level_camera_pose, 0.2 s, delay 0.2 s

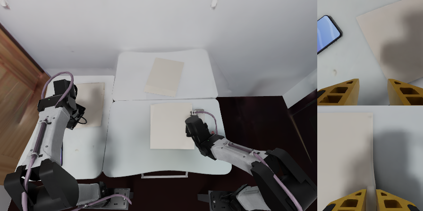R 167 773 301, 2 72 69, 100 -2 -2, 8. L -383 657 279, -40 90 16, 36 0 93, 30. Camera 802, -1 88 47, 100 1 0
R542693325502572569600498498008 L404664320460590516536500593030

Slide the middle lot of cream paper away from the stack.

R542695322500572570600500500000
